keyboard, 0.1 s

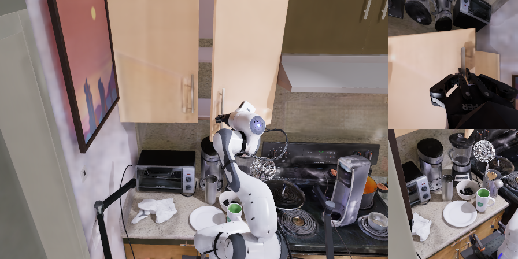R 134 665 1296, -30 35 89, -95 1 -33, 13. Camera 1397, 0 49 87, 100 0 0

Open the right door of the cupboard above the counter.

> d9 s11 q1 x13
